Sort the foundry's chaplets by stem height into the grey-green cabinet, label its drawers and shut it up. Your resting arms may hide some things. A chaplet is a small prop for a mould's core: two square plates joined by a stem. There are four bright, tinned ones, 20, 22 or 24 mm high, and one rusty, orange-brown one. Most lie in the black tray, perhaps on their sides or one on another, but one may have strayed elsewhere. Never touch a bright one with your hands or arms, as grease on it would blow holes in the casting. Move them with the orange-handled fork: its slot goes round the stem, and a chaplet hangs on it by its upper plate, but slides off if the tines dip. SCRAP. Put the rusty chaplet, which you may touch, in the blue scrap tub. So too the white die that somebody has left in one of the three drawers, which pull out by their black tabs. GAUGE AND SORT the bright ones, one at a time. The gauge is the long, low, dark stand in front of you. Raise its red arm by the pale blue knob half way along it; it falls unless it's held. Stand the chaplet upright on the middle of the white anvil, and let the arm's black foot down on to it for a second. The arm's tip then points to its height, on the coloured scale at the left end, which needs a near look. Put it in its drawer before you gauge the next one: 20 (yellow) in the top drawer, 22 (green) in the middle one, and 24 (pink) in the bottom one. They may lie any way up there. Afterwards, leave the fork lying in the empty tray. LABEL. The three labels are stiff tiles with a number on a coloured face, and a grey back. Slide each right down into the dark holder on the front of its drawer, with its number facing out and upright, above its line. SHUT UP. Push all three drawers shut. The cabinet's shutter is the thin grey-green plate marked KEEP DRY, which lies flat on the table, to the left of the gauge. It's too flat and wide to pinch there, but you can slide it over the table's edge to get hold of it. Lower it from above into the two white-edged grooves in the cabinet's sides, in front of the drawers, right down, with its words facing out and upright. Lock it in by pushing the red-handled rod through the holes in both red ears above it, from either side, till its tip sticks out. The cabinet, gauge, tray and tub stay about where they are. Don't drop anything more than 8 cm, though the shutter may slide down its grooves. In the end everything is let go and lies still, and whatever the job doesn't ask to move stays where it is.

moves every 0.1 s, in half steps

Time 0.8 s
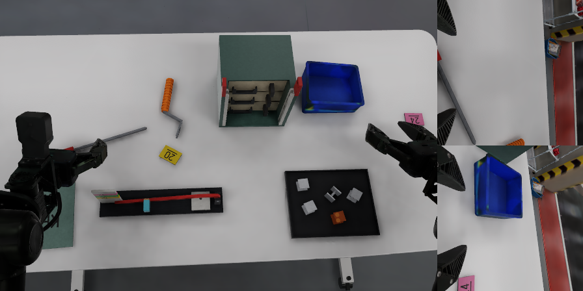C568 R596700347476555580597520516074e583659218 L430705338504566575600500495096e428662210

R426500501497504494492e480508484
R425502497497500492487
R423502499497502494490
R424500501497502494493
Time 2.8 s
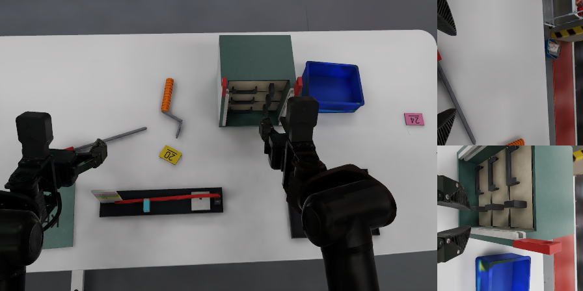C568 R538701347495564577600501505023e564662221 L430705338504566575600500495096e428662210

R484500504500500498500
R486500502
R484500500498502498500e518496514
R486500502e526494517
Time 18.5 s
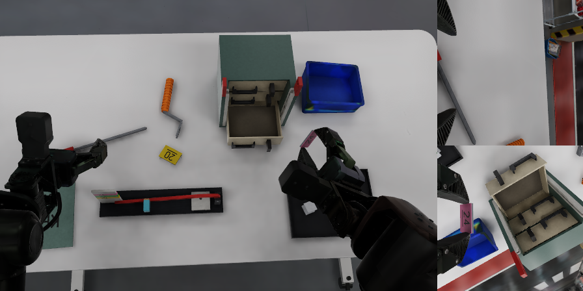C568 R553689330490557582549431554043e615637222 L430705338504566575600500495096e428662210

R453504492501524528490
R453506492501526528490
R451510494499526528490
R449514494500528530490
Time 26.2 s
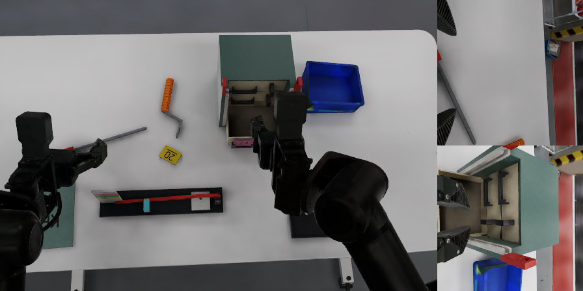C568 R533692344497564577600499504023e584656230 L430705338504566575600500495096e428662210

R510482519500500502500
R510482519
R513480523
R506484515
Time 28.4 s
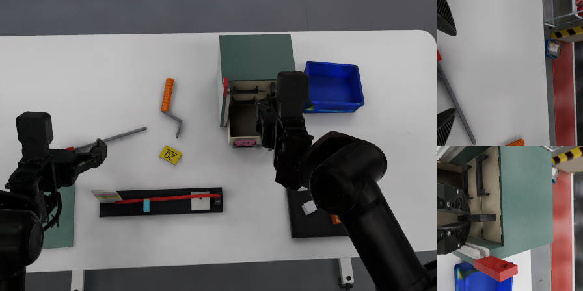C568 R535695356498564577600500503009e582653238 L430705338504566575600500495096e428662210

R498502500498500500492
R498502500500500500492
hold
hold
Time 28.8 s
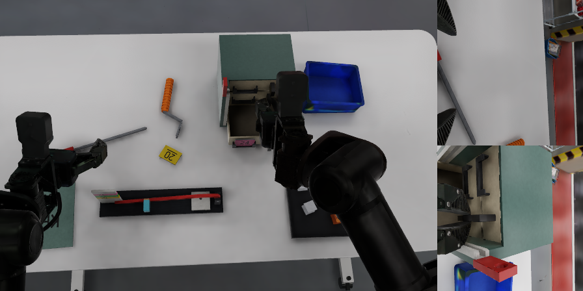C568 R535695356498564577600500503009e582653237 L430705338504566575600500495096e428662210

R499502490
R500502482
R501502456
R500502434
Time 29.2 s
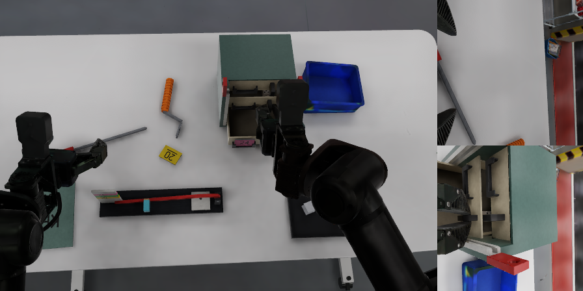C568 R535695350498564577600500503009e583655233 L430705338504566575600500495096e428662210

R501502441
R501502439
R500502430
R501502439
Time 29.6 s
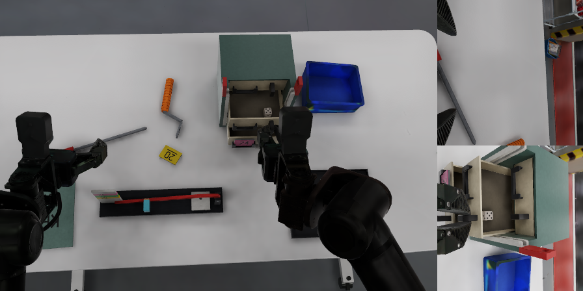C568 R536695339498564577600500503009e587657225 L430705338504566575600500495096e428662210

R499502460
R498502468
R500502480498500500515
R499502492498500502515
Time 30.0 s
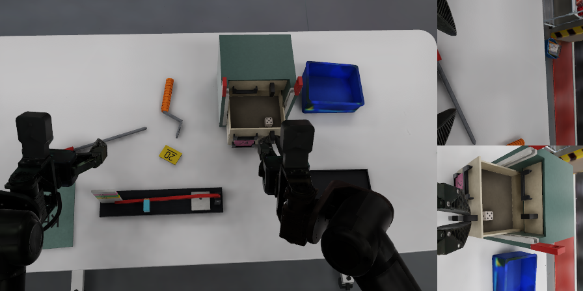C568 R536695333498564577600500503014e588657220 L430705338504566575600500495096e428662210

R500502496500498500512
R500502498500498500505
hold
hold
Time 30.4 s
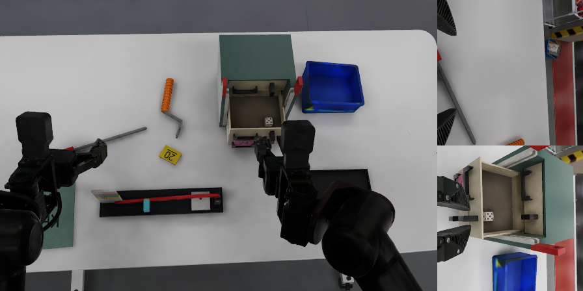C568 R535695333497564577600500503022e589657220 L430705338504566575600500495096e428662210

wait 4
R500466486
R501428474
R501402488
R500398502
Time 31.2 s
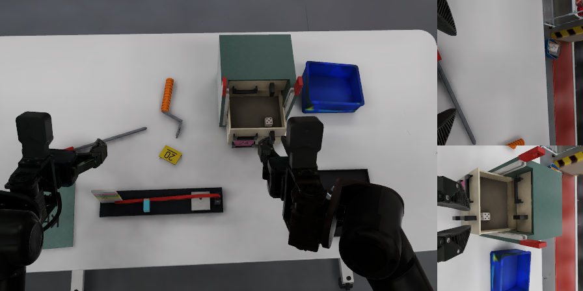C568 R536683328497566575600500504022e589657221 L430705338504566575600500495096e428662210

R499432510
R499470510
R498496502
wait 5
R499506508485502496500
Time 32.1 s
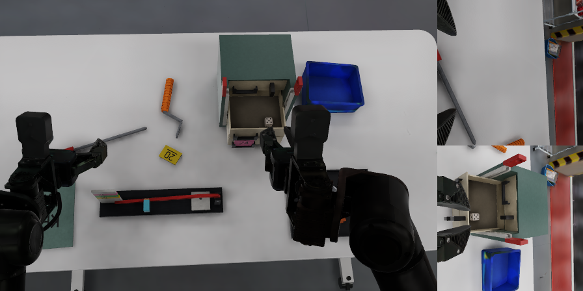C568 R536677329498566575600499503022e587656226 L430705338504566575600500495096e428662210

R496510515473504491500
R491504529471506491500
R491506529469504492500
R491508527469504492500e617358639
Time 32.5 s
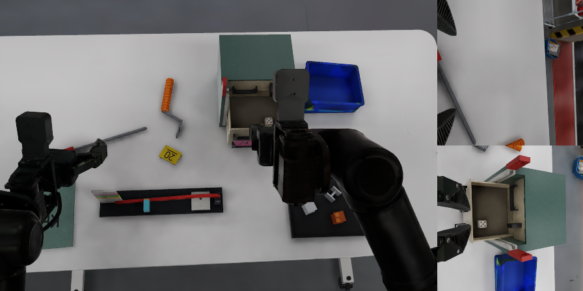C568 R531679332501582558600497502022e584648244 L430705338504566575600500495096e428662210

R520514530469504480500
R515514528470502481500
R508508531470504483500
R506506530472506487500e464412573
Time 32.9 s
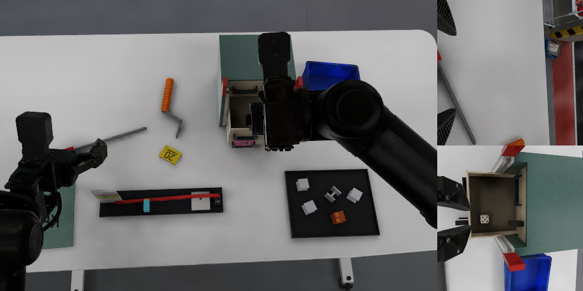C568 R532683336511592536599487502022e590624265 L430705338504566575600500495096e428662210

R503502526478504488500
R504502520483504490500
R498506514481504492500
R500506516481504492500
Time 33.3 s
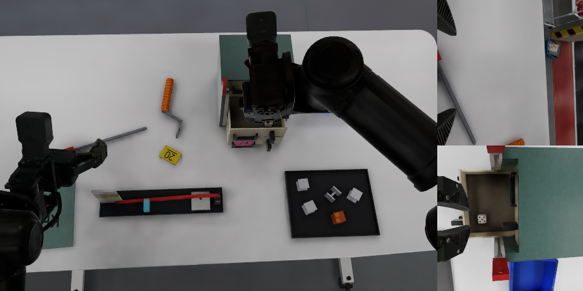C568 R532684339517596522598482502022e581615273 L430705338504566575600500495096e428662210

R500504516481504494500e444448533
R501504512485504496500e457452525
R512498513497502494500
R507500505
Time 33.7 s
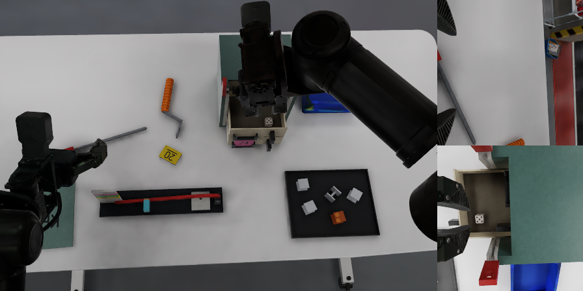C568 R532684341520597515598479502022e573608278 L430705338504566575600500495096e428662210

hold
hold
hold
R509530505498500500506
R515558508498498500506
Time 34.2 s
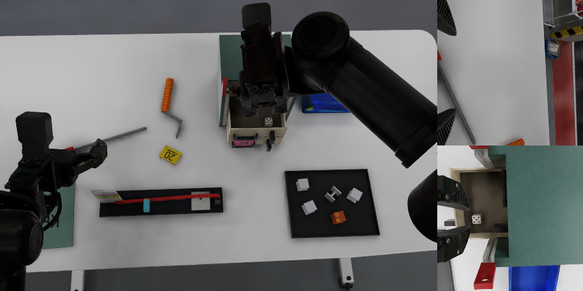C568 R532688342519597515598480503025e572608278 L430705338504566575600500495096e428662210

R517560504498498498505
R512552503
R510548503e486498502
R508530499498500500472e494496503
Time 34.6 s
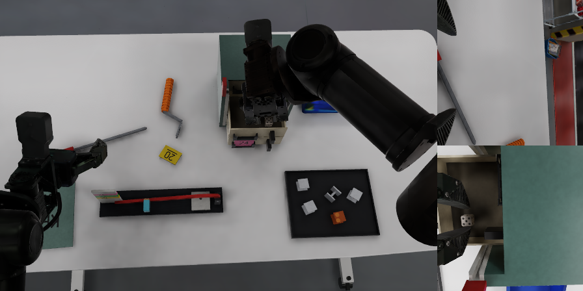C568 R534698343519597514598481504024e569610278 L430705338504566575600500495096e428662210

R510506503500500498472
R508504499500500498480
R506504499500500498484
R506504499500500498484
R506504499500500498484
R506504497
R506504497
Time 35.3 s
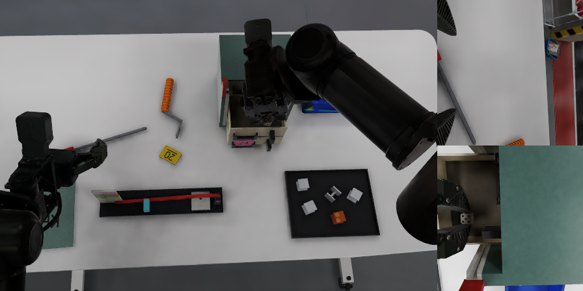C568 R534698344519597515598480504017e569609278 L430705338504566575600500495096e428662210

R499472494
R495440493
R484418500
R486414504
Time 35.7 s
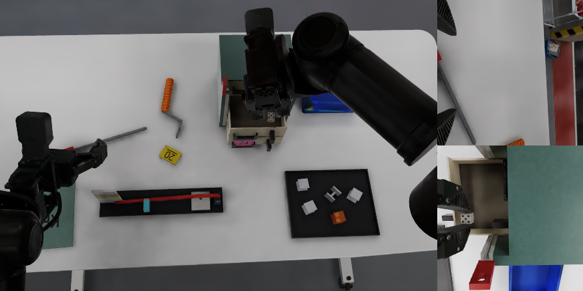C568 R535689342521597514598478504017e572607278 L430705338504566575600500495096e428662210

R490446503
R493478505e506478503
R496494500e502484504
R500494504
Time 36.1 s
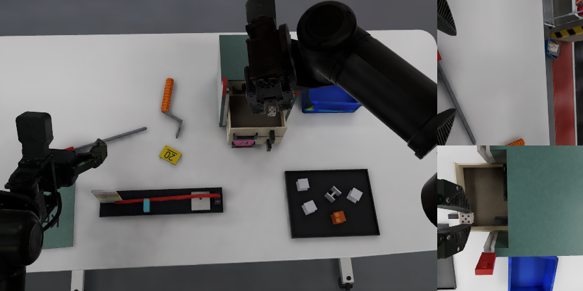C568 R534683342520597514598479504017e574603279 L430705338504566575600500495096e428662210

R496496502
R494496501
R494496501
R496498500
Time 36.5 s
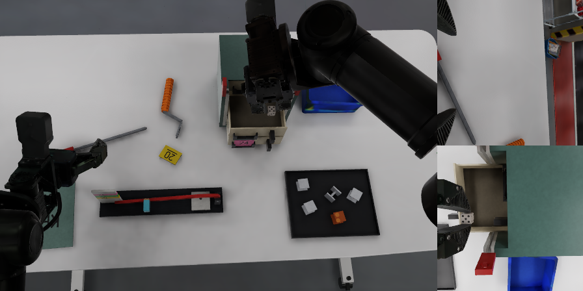C568 R534682342520597514598479504017e575603278 L430705338504566575600500495096e428662210

hold
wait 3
R527506493509502505490
R555512485519502508490
R574520477521502508490
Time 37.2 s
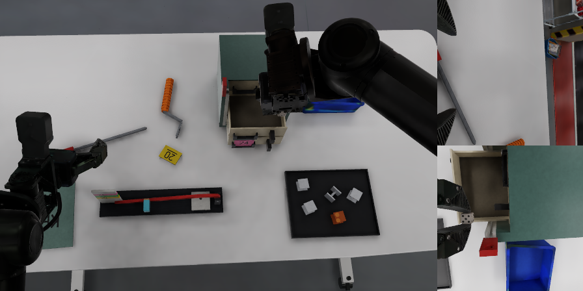C568 R541684342517596523598482501017e587604274 L430705338504566575600500495096e428662210

R546516478513500507490e582498464
R546512498513500507490e563492468
R559508519519500506490
R554508516515502504490
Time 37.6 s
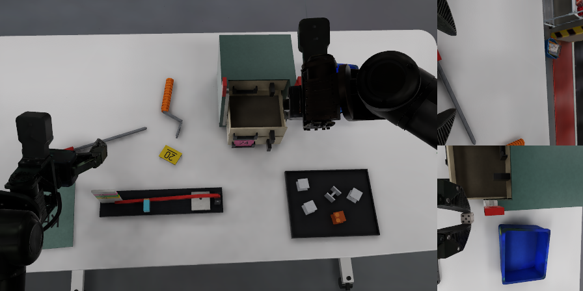C568 R551686343512593534599487499017e601604267 L430705338504566575600500495096e428662210

R548510516513502505490
R552510530519502508490
R564512533519504508490
R558516533517502506490
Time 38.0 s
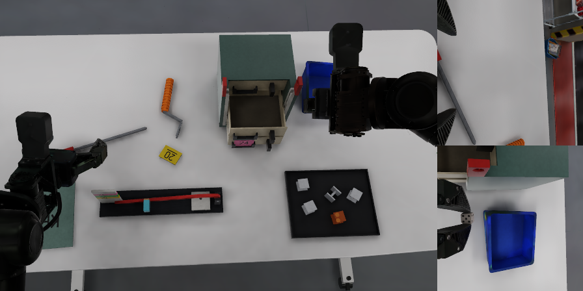C568 R560687348508589545600492497017e608605261 L430705338504566575600500495096e428662210

R557516541517502506490
R555518540515504506490
R552522546513504505490
R544526551510502503490
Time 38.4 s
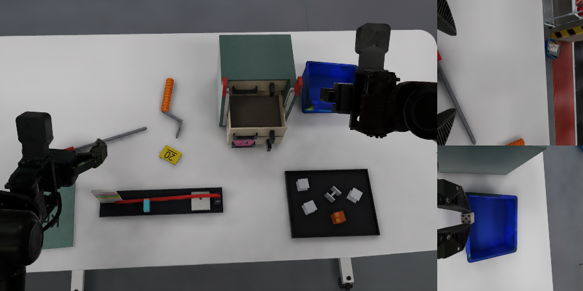C568 R571691360504583556600498495017e611607258 L430705338504566575600500495096e428662210

R541528554510502503490
R526520533506502501490
R519532528504502500490
R515546541506502501490e468532516
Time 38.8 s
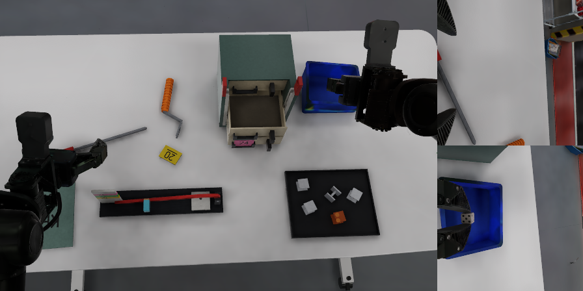C568 R576695369504579561600500494016e608609260 L430705338504566575600500495096e428662210

R518548534e467532514
R511554527
R504562530
R502558520
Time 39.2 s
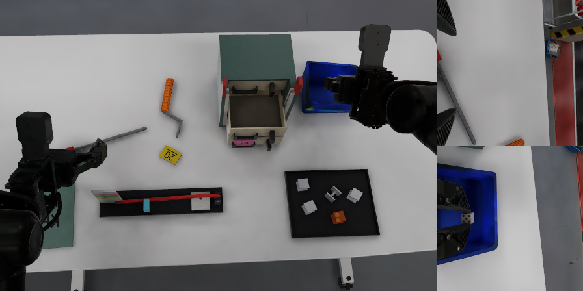C568 R578706375503579561600500494016e600615264 L430705338504566575600500495096e428662210

R505532505498500500514
R506510501500500500512
R504504500500500498510
R502504498
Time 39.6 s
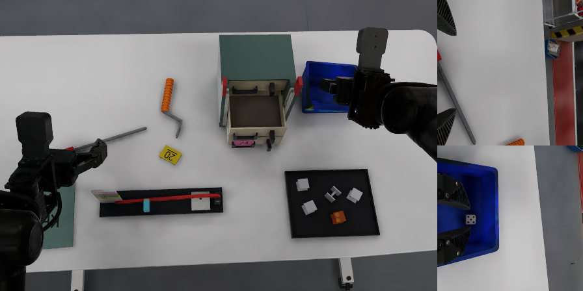C568 R578708376503579561600500494027e599616265 L430705338504566575600500495096e428662210

R500504498
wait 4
R500466486
R499430474
R497404476
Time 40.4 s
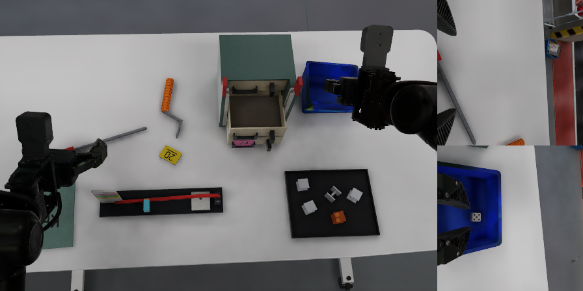C568 R579701372505580560600499493027e604613262 L430705338504566575600500495096e428662210

R493404477
R494440487
R496474498e509502491
R496496500e502510496
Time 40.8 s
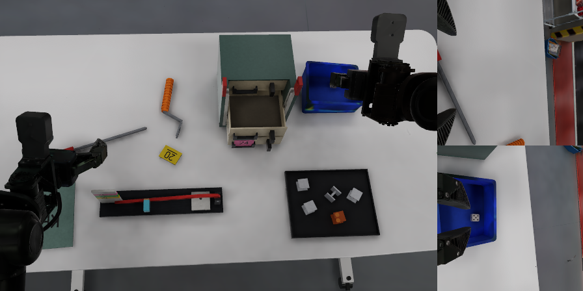C568 R578691369504579561600499494027e609609259 L430705338504566575600500495096e428662210

hold
hold
hold
hold
hold
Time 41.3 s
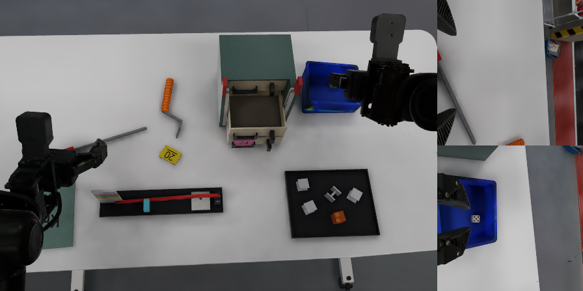C568 R578691369504579561600500494027e609610259 L430705338504566575600500495096e428662210

hold
hold
hold
R524508483504508500506
R548514464508516497506
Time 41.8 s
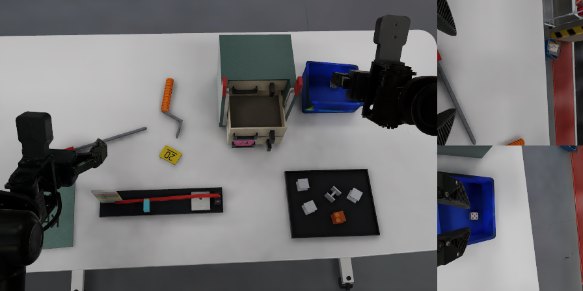C568 R581691368507577563599500489030e611611257 L430705338504566575600500495096e428662210

R561524450507518495500
R536520463506512497500
R538518463506512497505
R548516460508516497505
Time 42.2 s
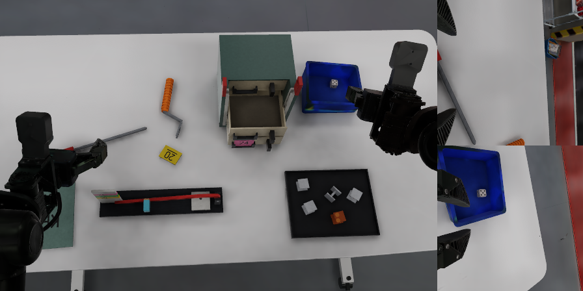C568 R589694362515574566598498480034e617613249 L430705338504566575600500495096e428662210

R559522453506518497500
R538518463504512498500
R540518465506512497506
R548518460508516497506
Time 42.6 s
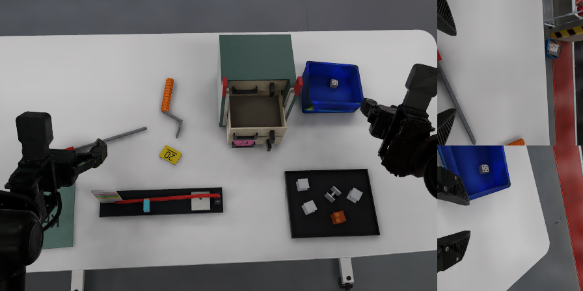C568 R601697354525569568594498467040e621614242 L430705338504566575600500495096e428662210

R558526449505518495505
R538520461504512498500
R538520463504512498506e509514471
R548518460507516495505e510514467
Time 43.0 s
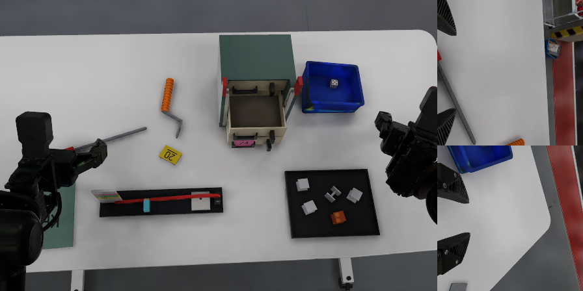C568 R609699348532566568591498459044e624615236 L430705338504566575600500495096e428662210

R557524451507518495500
R538520461504512498500
R540520461504512498506
R550516460508516497506
